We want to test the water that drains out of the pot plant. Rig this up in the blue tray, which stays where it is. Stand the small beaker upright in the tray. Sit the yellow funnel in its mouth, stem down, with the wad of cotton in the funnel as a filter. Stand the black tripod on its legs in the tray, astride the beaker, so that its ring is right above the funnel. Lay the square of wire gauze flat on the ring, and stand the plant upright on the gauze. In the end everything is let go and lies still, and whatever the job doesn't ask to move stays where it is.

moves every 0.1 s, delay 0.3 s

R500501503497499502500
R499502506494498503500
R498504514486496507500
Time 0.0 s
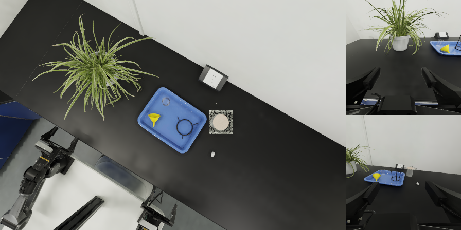C584 R490734177545504589589485456097 L364751251543530585589504454097

R497501520481494510500
R496499528478493511500
R495500533476493512500
R495503538475493513500
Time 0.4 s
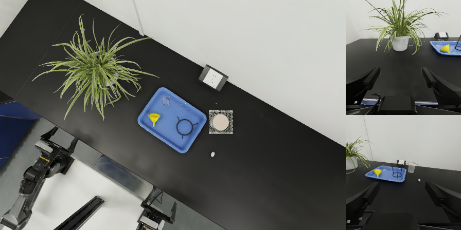C584 R490737180542516589591485460097 L364751251543530585589504454097

R494504542475493513500
R494506547475493512500
R492507551476492511500
R491508556477493511500
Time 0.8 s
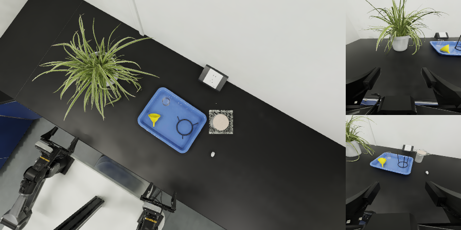C584 R488739190531546583595488472097 L364751251543530585589504454097

R491509559478493511500
R489510563480493512500
R488509565481493512500
R487508566484493512495
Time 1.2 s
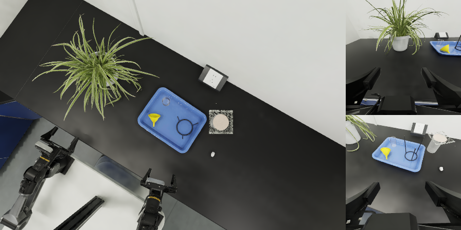C584 R485743207517572568598494482097 L364751251543530585589504454097

R486507566486492512495
R486504563490492512500
R485501560492491511500
R484497557495491511500
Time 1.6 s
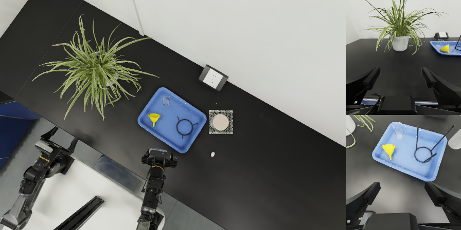C584 R483750230503586550599503489094 L364751251543530585589504454097

R483493554497491511500
R483488549500490510500
R483484544502490509500
R485478531503491507500
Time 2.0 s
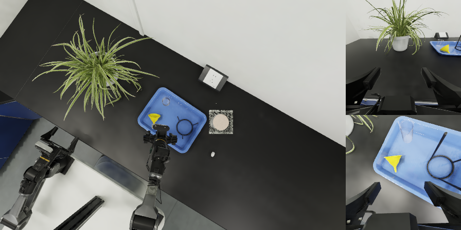C584 R480759253490591541599514495093 L364751251543530585589504454097

R486472519503493506500
R487466506503494504500
R488461499504495503500
R489459495504496503500
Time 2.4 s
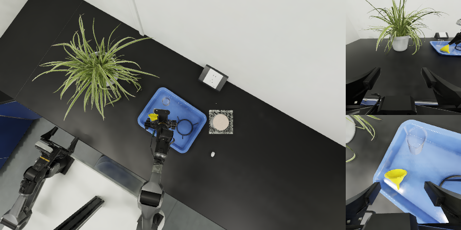C584 R478766269480590538598521501093 L364751251543530585589504454097

R490459494504497502500
R490459494504497502500
R490459494504497502500
R492461495504497502500
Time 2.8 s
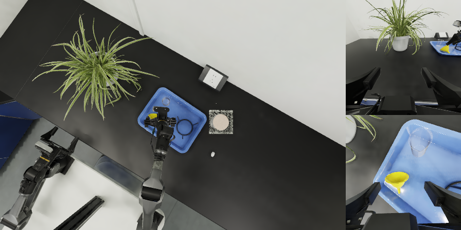C584 R477767272478590537597522503093 L364751251543530585589504454097

R494468497504498501500
R497479498
R499491499
hold
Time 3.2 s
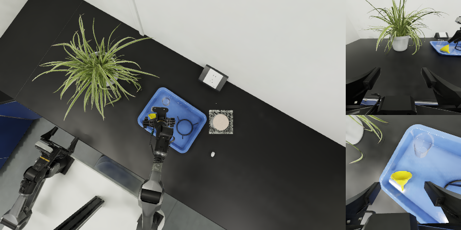C584 R475761270476589538597524505093 L364751251543530585589504454097

hold
hold
R499507502
R498513504499500500500
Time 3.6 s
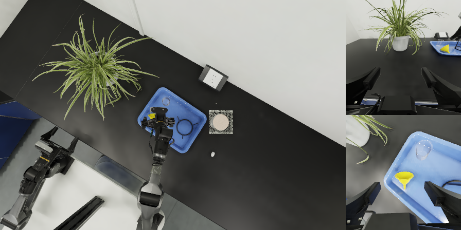C584 R475757270475588540597524506093 L364751251543530585589504454097

R495524509498501500500
R494532512497501499500
R495528511498502499500
R497525510498502499500
R499520510
R501519510
R502515508499502498500
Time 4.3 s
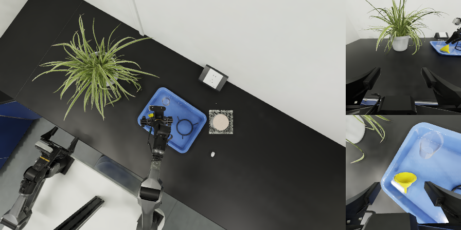C584 R472765272475590537597525506093 L364751251543530585589504454097

R502513507
R502511506
R501511504
R501512505
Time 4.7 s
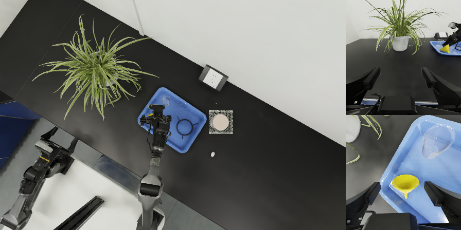C584 R471770274475590536597525505093 L364751251543530585589504454097

R502509505
R503508505
R503508505
R503506505501502498495
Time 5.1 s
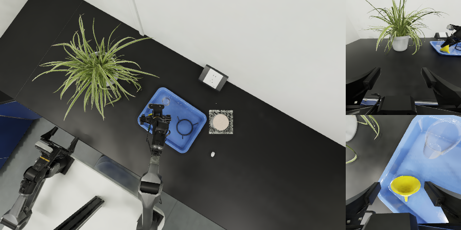C584 R470772275475590535597525504093 L364751251543530585589504454097

R503505504501501498495
R503503503501501498492
R504503503500501498492
R504503503500501498492
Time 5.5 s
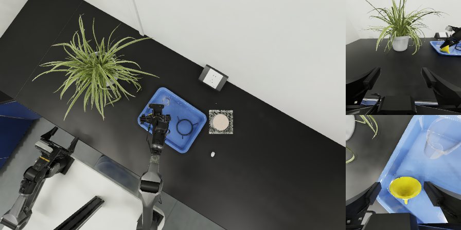C584 R470774276475590535597525504090 L364751251543530585589504454097

R503503502500501499492
R502503501500501499492
R502502501500501499492
R501502500500501500492
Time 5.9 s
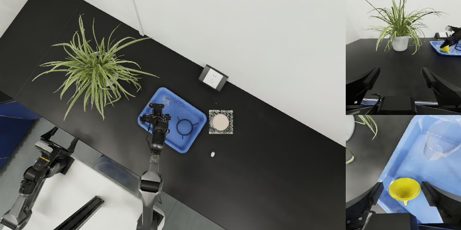C584 R470774276476590536597524504078 L364751251543530585589504454097

R501501500500500500492
R500501500500500500492
R500501500500500500495
R500501500500500500495
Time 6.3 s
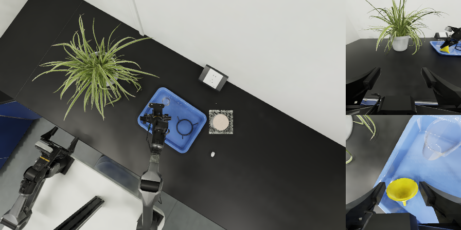C584 R470775277477590536597524503069 L364751251543530585589504454097

R500501500500500500506
hold
hold
hold
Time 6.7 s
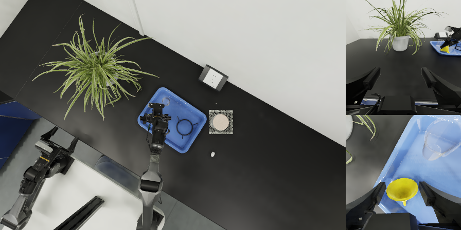C584 R470775277477590536597524503068 L364751251543530585589504454097

R500496499 L501500500497501501500
R500491499 L503500501495501503500
R501481496500501499500 L507501502489503506500
R502470493501502499500 L512498503484505508500
R503465488505504497500 L520491506483508509500
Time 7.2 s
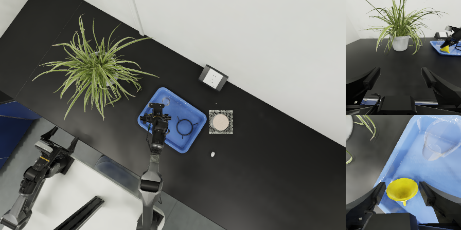C584 R470775277477590536597524503068 L364751251542531585589504454097

R504464484508507495500 L526487509483510509500
R507467481512508493500 L535489513483512510500
R509469481515509491500 L541489515484513510500
R510468480518509491500 L550491519486513510495
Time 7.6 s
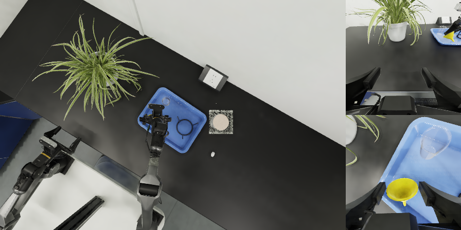C584 R471768274480590538598522501068 L366755251542553574586504448097

R511467480521509490500 L556491521488514509495
R512465479525508489500 L565493524490514508495
R513464478527507489500 L571492526492514506500
R515461477531506488500 L577493527494513504500
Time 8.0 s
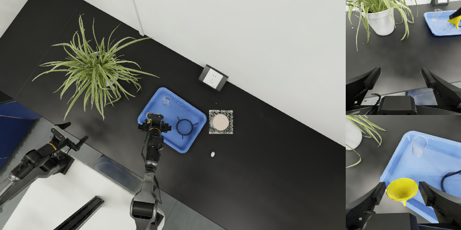C584 R473760266491585552599514494068 L378755255543572554576503436094

R515459476533506488500 L580493526496512502500
R516456474536505488500 L581492526498511500495
R516453472539504489500 L580491525499510499495
R514452472540502490500 L580489524501508496495
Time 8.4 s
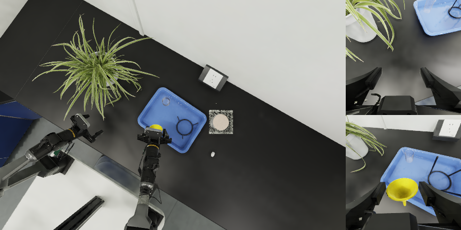C584 R477750255504569573599506489068 L400757264541583538566502425091

R513451473540501491500 L580486523502508495500
R511458481533501493500 L581483523504507493500
R508466487526500494500 L581479523504506491500
R504478496517499496500 L581476523505506489494
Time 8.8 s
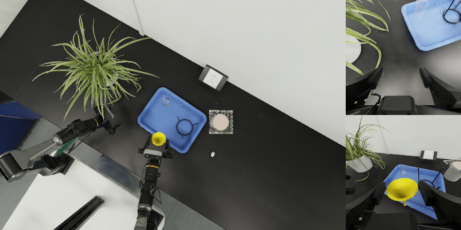C584 R482738243514537592599502485068 L425761274543585531558501418085

R502486502510499497500 L581472523506506487494
R500491505506498498500 L578468522507505486495
R500493506505498498500 L575464520508505485500
R500494506505499499500 L559459514507504486500
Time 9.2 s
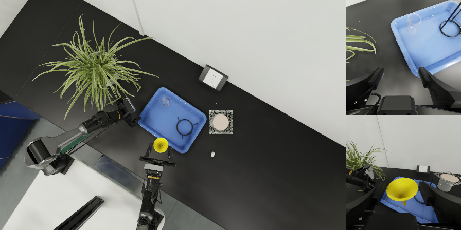C584 R484730238516514598599501483068 L450766283547583530552501415080

R500494506505499499500 L545454509506503487500
R500496506503499499500 L527449503505502489500
R500499505 L517444500505502489500
R500500504 L512442498505501490500
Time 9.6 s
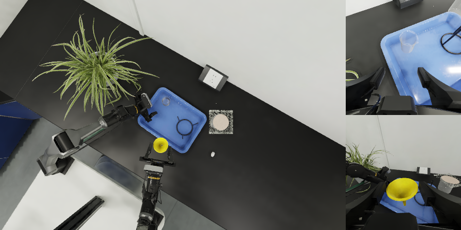C584 R484728238516512598599501484068 L470773291554579530549501413077

R501499502 L511443498505501490500
R501498501 L511443498504501490500
L511443498505501490500
L509447498504501491500
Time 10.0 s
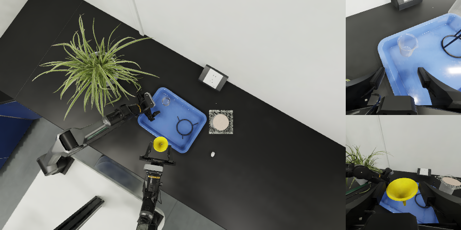C584 R484728239515510598599500485068 L473774292555578530548501412077

L506455498504501493500
L503468499503500495500
L501483500501500497500
L500495500
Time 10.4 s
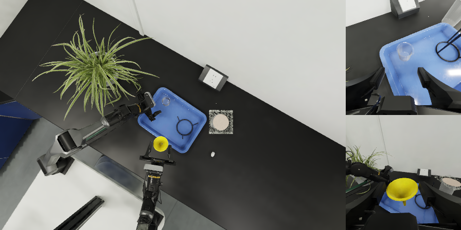C584 R484727239515509598599500485068 L475766291558575532547500412077

hold
hold
hold
hold
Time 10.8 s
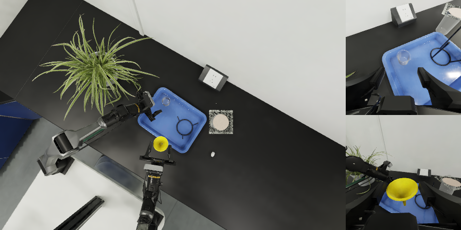C584 R484727239515509598599500485068 L476760291561572533547500412077

hold
L505504503
L510508505501501500500
L518515507
L521523508500502501500
L517522505
L515520503500502501500
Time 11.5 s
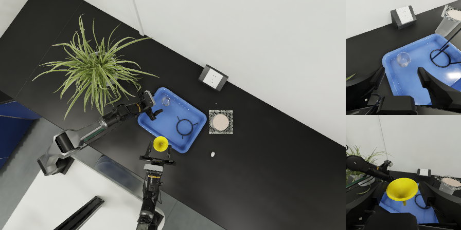C584 R484728239515509598599500485068 L478760292562571533547500412077

L514516502
L514512502500502500500
L510509501
L508508500
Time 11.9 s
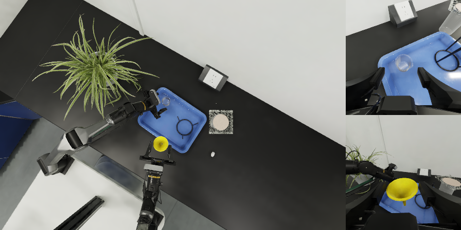C584 R484728239515510598599500485068 L483766295562571532546500411077

L507507500
L507506501
L507507501
L506505500
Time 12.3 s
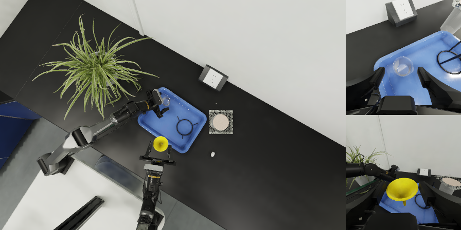C584 R484728239515510598599500485068 L486770296562572531545500410077

L505505500
L505504500
L504502499500501499495
L503501499500501500495
